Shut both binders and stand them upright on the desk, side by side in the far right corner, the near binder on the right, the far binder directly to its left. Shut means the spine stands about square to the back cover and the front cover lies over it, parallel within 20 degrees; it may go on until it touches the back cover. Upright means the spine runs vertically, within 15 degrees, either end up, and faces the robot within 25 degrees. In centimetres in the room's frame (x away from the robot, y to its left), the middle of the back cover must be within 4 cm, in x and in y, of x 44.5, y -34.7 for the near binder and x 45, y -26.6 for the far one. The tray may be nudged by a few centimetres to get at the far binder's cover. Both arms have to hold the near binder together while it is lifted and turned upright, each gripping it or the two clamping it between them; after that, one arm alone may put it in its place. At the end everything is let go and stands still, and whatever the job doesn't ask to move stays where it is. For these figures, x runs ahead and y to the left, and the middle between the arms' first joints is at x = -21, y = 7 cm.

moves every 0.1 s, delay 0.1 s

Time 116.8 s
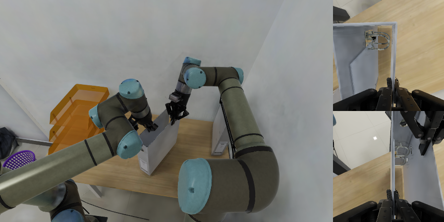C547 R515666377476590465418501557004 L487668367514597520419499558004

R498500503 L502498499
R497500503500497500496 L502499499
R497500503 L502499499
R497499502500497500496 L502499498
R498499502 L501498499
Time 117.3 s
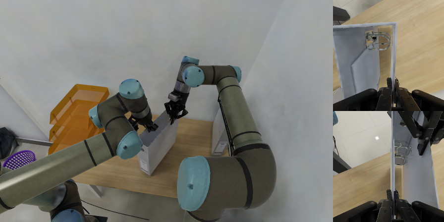C547 R515666378477590464416501555004 L488668367514597520419499559004

R497500502500498500496 L501498499
R497500502500498500496 L500499499
R497500502
R498500502500498500496 L501499499
R498500502
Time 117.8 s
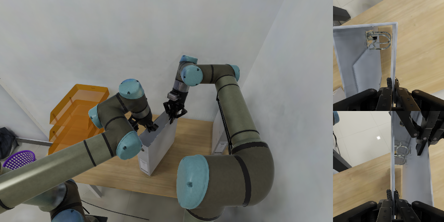C547 R514666379478590463415501552004 L488668366514597520419500559004

R498500502500498500496
R498500501 L500500499
hold
hold
hold
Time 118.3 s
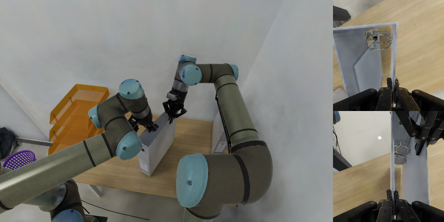C547 R513666379479590463414501551004 L488668366514597520419500559004

hold
R500500501500499500514
R500500501501499500514
R500500500501500500514
hold
hold
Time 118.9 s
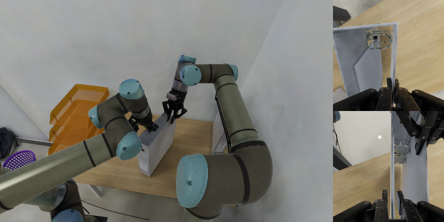C547 R513666379479591463414500551018 L488668366514597520419500559004

hold
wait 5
R503486506
R506472512
R513455509504501499500
R517449502508502498500
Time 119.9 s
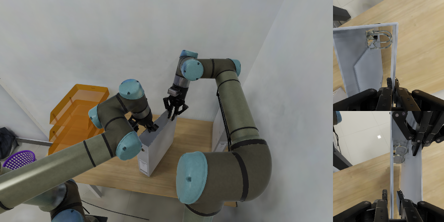C547 R515657382479591465414500551018 L488668366514597520419500559004

R522443489514503497507
R522441483518504496507
R524442477520505495510
R523442478520505494500
R524443478520505494506
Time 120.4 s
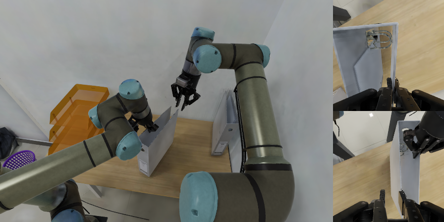C547 R525630374484598492417491555028 L488668366514597520419500559004

R523442478520504495500
R524442478520505495507
R524442478519505495500
R524441479520505495507
R524441478520504495500
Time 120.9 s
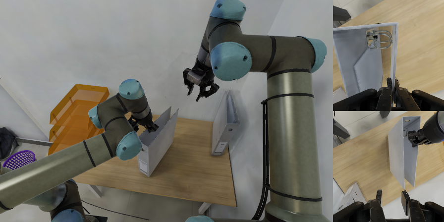C547 R536604364493597523420481557036 L488668366514597520419500559004

R524441478520504495506
R524441478520505495500
R524441478520505495506
R524441478520505495500
R524441478520504495506
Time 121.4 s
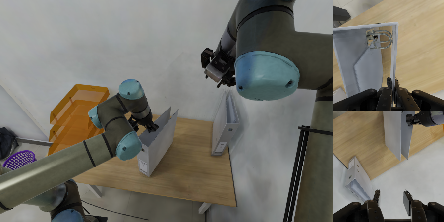C547 R546577354504585553422469554045 L488668366514597520419500559004

R523441478520505495500
R521446480518504495505
R519451482516504496500
R512471490509502498500
R505487495504501499500
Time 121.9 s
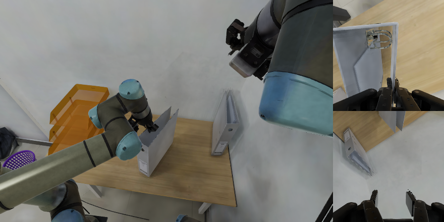C547 R555554345513567573423461550050 L488668366514597520419500559004

hold
hold
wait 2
L503498502
L511494508
L524488516500497500496
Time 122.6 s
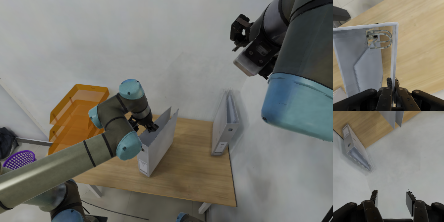C547 R555554345513567573423461550050 L489667367514597520419500559004

L538484524500495500496
L550482530500493500496
L560482536500493499496
L568484540500492499496
L573488542500491499496
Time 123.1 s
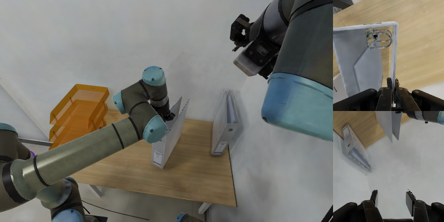C547 R555554345513567573423461550050 L512659380513597521413500550004

L577494542500490499496
L578500541501490499496
L577507539501490499496
L573513535501491499496
L568517532500491499496
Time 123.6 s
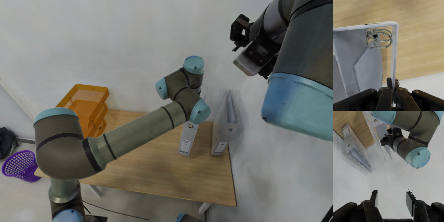C547 R555554345513567573423461550050 L547660398511596524407501536004

L561521527500492499496
L552521522501493499496
L541520517501494499496
L531516512501496499496
L519511508
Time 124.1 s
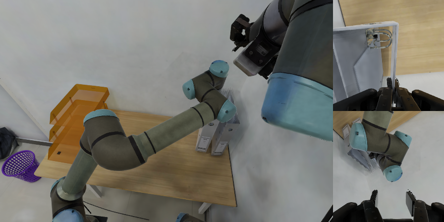C547 R555554345513567573423461550050 L569668408510596526403503526004

L509506503
L503501501
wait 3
L501501500
L501502500
L500503500
L500504500
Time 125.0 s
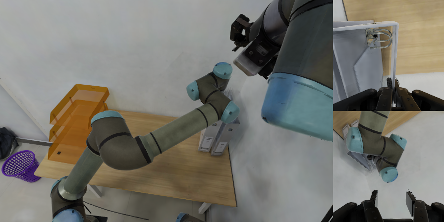C547 R555554345513567573423461550050 L572670408510596526403503525004

L500504500
hold
L500501500
L500502500
L500502500
